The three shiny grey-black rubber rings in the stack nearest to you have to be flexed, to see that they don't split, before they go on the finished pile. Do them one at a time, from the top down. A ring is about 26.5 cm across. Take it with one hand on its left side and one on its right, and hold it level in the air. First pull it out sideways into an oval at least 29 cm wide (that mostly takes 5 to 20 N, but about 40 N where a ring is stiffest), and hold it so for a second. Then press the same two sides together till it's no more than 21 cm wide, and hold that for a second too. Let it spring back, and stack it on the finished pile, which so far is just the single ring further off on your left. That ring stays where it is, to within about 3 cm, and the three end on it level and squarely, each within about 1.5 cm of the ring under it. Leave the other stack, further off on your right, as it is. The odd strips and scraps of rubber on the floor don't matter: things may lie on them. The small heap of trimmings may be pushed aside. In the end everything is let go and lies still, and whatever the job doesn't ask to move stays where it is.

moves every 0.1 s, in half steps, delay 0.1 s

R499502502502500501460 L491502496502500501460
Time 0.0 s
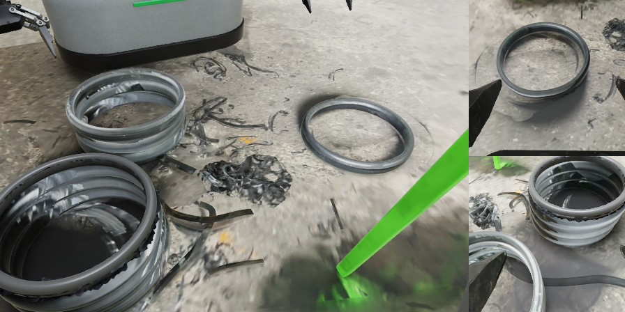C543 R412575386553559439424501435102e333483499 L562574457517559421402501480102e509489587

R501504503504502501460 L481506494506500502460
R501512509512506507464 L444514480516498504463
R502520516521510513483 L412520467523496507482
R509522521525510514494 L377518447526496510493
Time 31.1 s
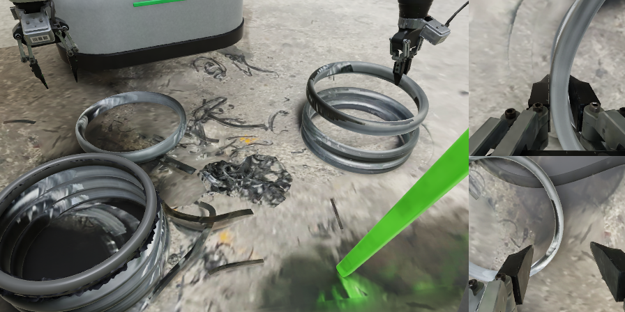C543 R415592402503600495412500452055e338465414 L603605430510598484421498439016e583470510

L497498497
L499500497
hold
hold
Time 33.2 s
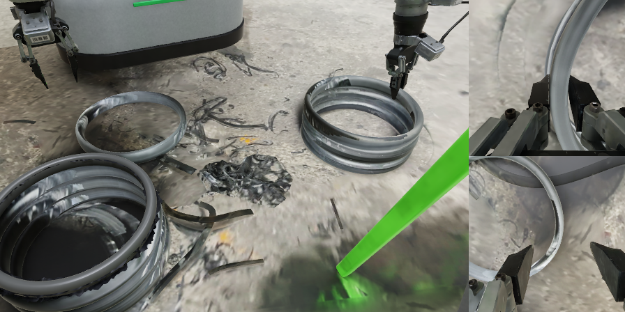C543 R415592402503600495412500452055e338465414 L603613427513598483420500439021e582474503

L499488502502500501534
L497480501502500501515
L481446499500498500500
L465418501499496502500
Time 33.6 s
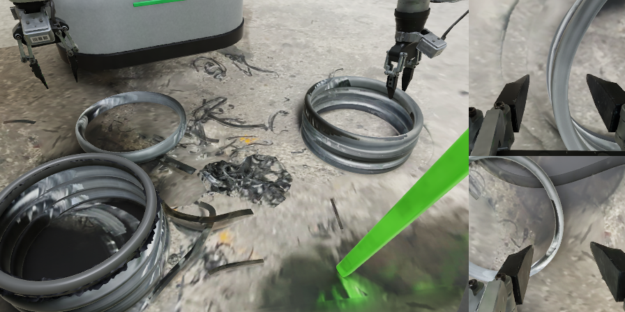C543 R415592402503600495412500452055e338465414 L603609429514598485421501438055e583472505

L413430497499496504500
L369460499500498504500
L337488504501500507500
Re506492491 L344496507
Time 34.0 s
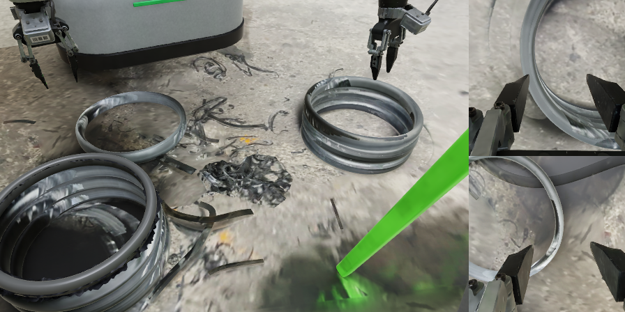C543 R415592402503600495412500452055e339464413 L580599430513598486424501435055e584469510

Re506492490 L347500512503498503500
L341500510502498505500
L343500511502498505500
L346500514502498505500e478556478
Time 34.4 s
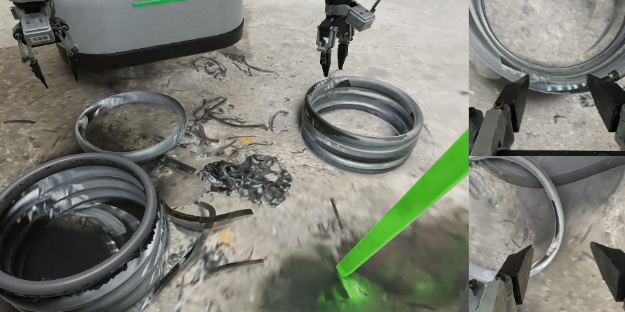C543 R415592402503600495412500452055e339464412 L551599432513598488426501432055e581475506

L346500514502498505500e473564476
L348500515502496505500
R501504498 L347504510502498505500
R501508496500498500500 L349508511502498505500
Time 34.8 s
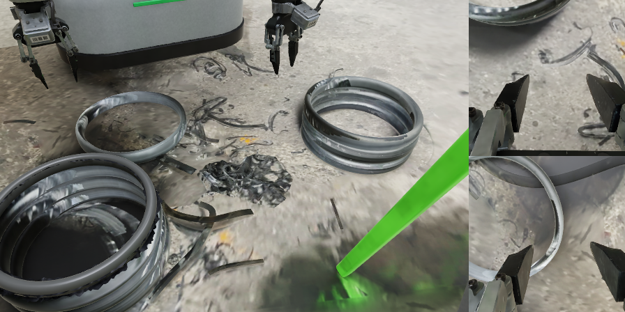C543 R415592402503600495412501452055e340465412 L522599434511599489429500430055e574488498

R504526489499490502500 L356522516503496503500e441578455
R507542483499482502500 L357534518e431584457
R506556479500478500500 L360542517502496505500
R503562477499478502500 L365544515503494503500
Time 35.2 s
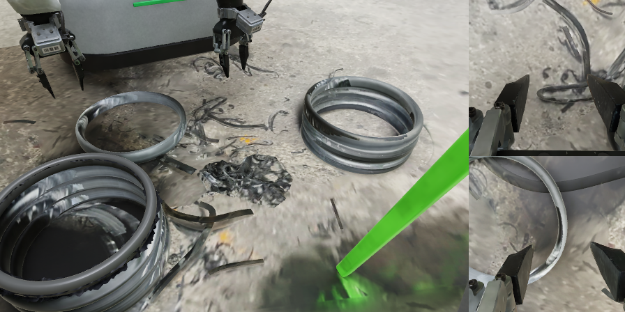C543 R418599399505600495419501442055e344468409 L496604435509599490431499428055e562501489

R502566479501478503500e540524469 L370546519506496502500
R504566480501476503500e546522467 L366546518504496501500
R500556472499478504500 L386542517504496501500
R501550475499482502500 L396538517
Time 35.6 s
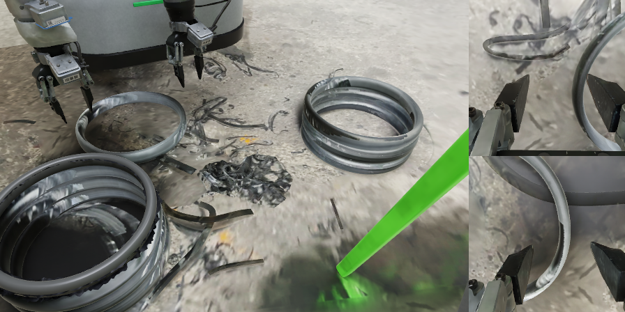C543 R420611395505600496430501429055e350473404 L470612438508599493433500426055e545513481

R498532484499490502500 L441526509503498499500
R494518489499496502500 L467514508
R495508496e512490486 L494508504
R496504499e511490487 L496504505
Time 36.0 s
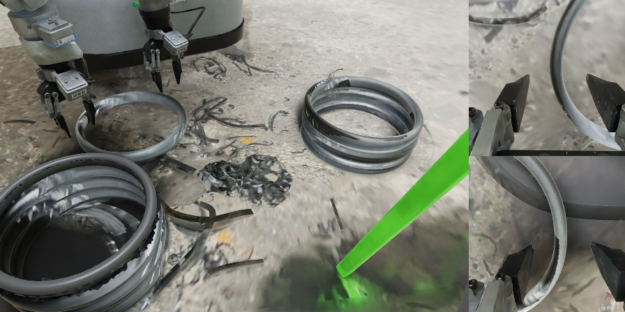C543 R420616394505600497433501425055e354474402 L462616439508599494434501425055e536517478

R495500496
R498500495
R497500497
R497500497
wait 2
R498512499500500500489 L500512500500498500489
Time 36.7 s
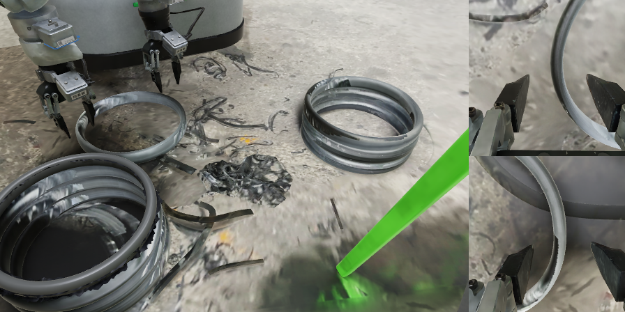C543 R420616393505600496434500425054e356475401 L461616439508599494434501425053e535518479

R500524500500500500489 L500522500500498500489
R499554502500500500491 L502552501500500500491
R497578503 L503576499
R490566503e539530490 L507564505
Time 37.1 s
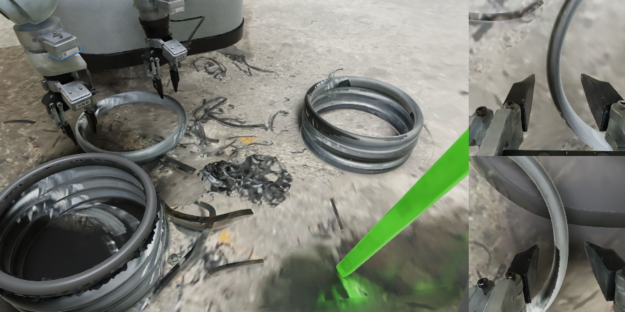C543 R421625393506600496434501425044e359478400 L461625438507599493434499425044e534519480

R488542502e528516490 L507540505
R494516498499500502460 L500518500500500500460
R499504497499500502460 L502506501500500500460
R500500500500500500468 L500500500502500501467
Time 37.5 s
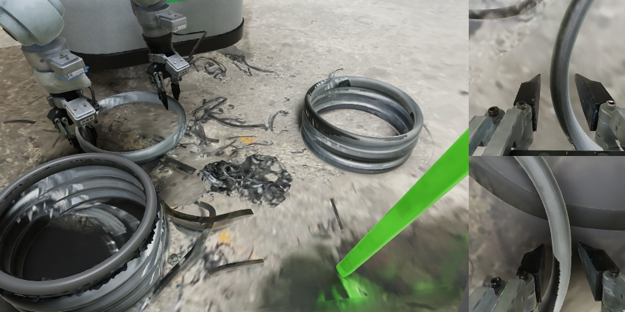C543 R420630393505600496434500425016e363481399 L461630439508599493434500425015e531521481

R500500500500500500485 L502500501502500501485
R498500499500500500485 L502500501500500500487
R498500499500500500486 L503500499500500500488
L501500498500500500488
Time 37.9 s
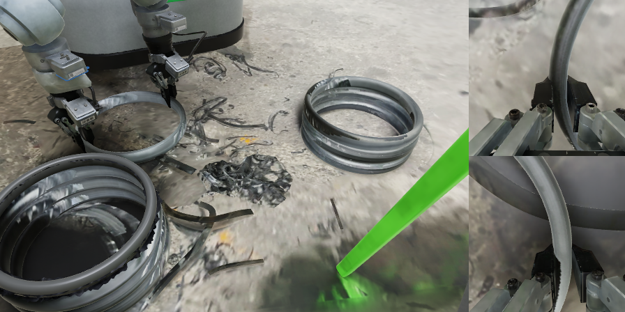C543 R420630393505600496434500425016e362480399 L461630439508599494434501425012e532520481

L500500500500500500488
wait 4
R500486500 L500486500
R500472500 L500472500
R503442499 L501442498
R504422500 L501422496
R500406489 L507406503
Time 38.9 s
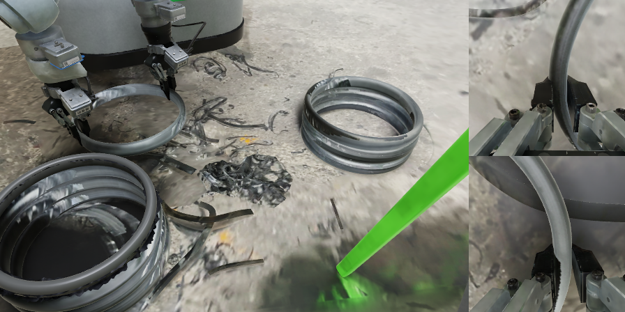C543 R419618393504600497434500425016e357473400 L462618440508599494434501425012e536517479

R493400480497500501490 L514400514500500500490
R479402466e458432509 L526404527503500499490
R467410454494498504490e461432512 L536412538503500497490
R458434453491500505490 L538438539504498495490
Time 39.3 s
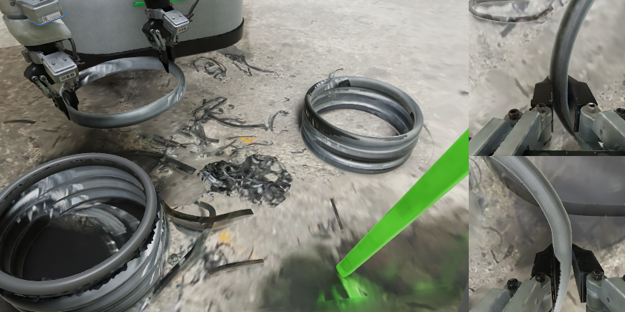C543 R419601391506600498434502425016e350464401 L463600442507599492433499425013e542513477

R454456454491502507490 L541462544507498492490
R456482459492502510490 L536488538509498493490e523472479
R461496458490502509490e498486499 L536506534510500491490
R461502458490502509490 L533516535510498491490
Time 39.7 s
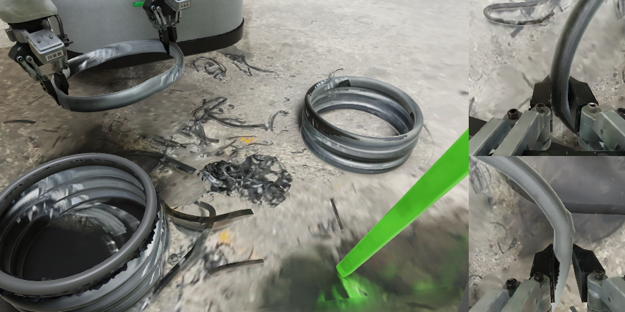C543 R418595390507600498434503425017e347458403 L465593442506599491433497426014e546509474

R462502459490502509490 L531516536512496492490
R462504459490502509490 L529516535512498492490
R462504459490502509490 L529516535511498494490
R463504457490502509490 L529514535509498493490
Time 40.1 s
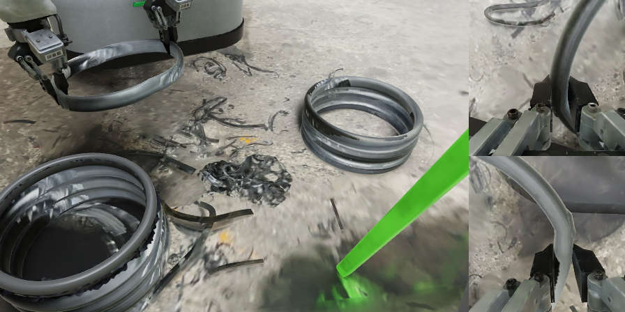C543 R418595391507600498434503425017e347458402 L465594442506599491433498426014e547509474

R463502457490502509490 L529514535510496491490
R463502457490502509490 L530514533510496491490
R463502457490502509490 L529516535512498492490
R463504457490502509490 L529516535512498492490
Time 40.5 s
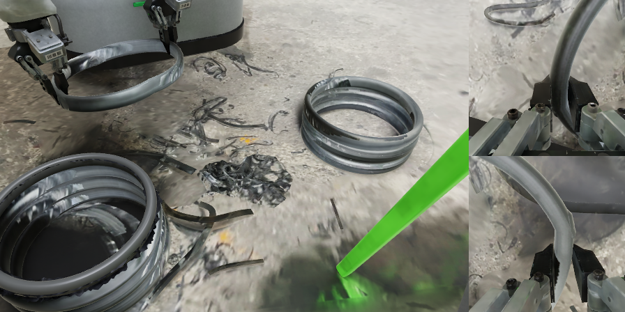C543 R418595391507600499435503424017e347458402 L465594442507599491433497426014e547509474

R463504457490502509490 L529516535512498492490
R463504457490502509490 L529514535511498494490
R463504457490502509490 L529514535511498494490
R463502457490502509490 L529514535511498494490
R463502457490502509490 L530514533509498493490
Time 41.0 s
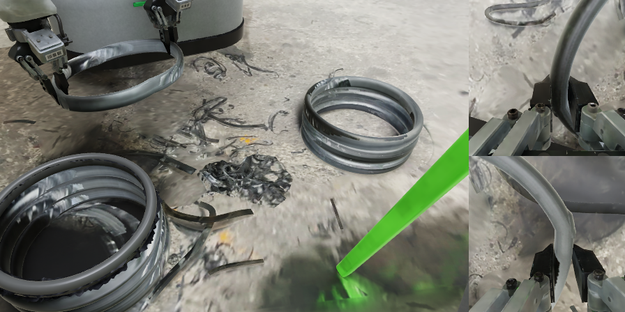C543 R418595391507600499435503424017e347458402 L465594443506599491433498426014e547509474

R463504457490502509490 L530514533510496491490
R461504457490502509490 L528514533510496491490
R461504457490502509490 L527514535512498492490
R461504457490502509490 L529516535511498494490
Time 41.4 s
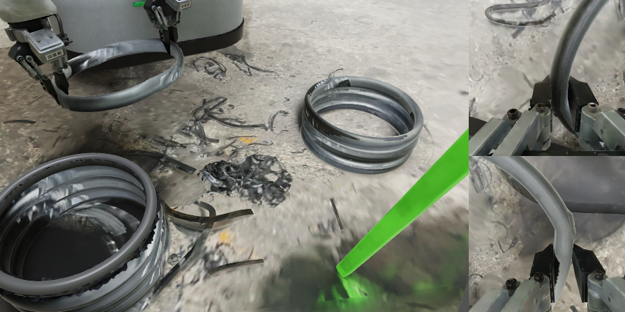C543 R418595391507600499435504424017e347458402 L465594443507599491433498425014e547509474

R461502457489502511490 L529516535511498494490
R462502455489502511490 L530514533509498493490
R462502455490502509490 L528514533509498493490
R464502455490502509490 L528514533509498493490
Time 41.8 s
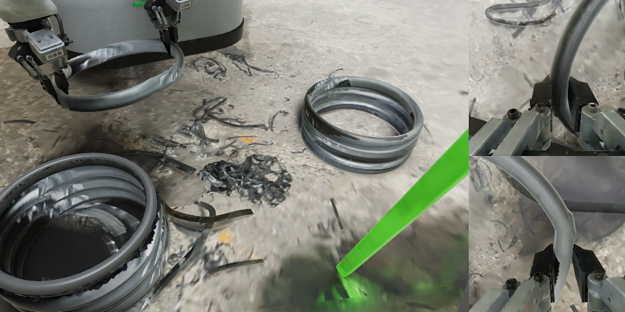C543 R418595391507600499435503424017e348458402 L465594443506599491433498426014e547508474

R462504455490502509490 L528514533510498491490
R462504455488504508490 L528514533510498491490
R462504455488504508490 L527514535511498494490
R461504457490502509490 L527514535511498494490
R461502458489502511490 L527514535511498494490
